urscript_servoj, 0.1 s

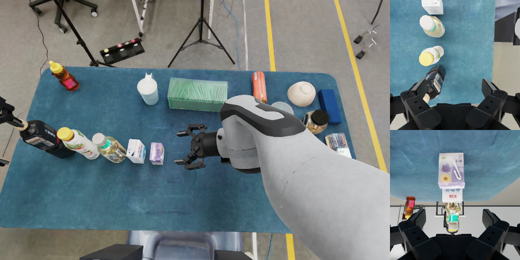R joints -3 8 13 -142 82 122 -10, 431 4 168, 0 87 -50, -100 0 0, 85. L joints 22 -32 -3 -140 -1 108 66, 358 376 365, -1 0 -100, -100 1 1, 85. Camera 230 -57 839, 37 1 -93, 6 -100 1
servoj([-0.0531, 0.1434, 0.2340, -2.4841, 1.4236, 2.1364, -0.1703]) # right
rq_move(0) # right
servoj([0.3926, -0.5582, -0.0494, -2.4401, -0.0242, 1.8792, 1.1531]) # left
rq_move(1) # left

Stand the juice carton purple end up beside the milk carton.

halt
